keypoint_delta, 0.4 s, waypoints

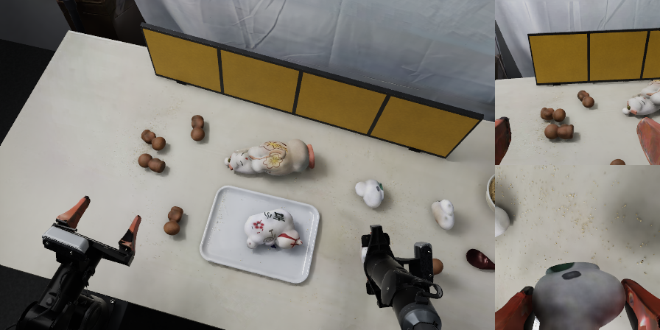R 271 919 216, 4 88 47, 11 46 -88, 71. L -268 784 271, 34 13 93, 94 5 -35, 100. Camera 985, 0 90 43, 100 0 0

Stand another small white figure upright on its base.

R518499480515533461425494470 L500500500
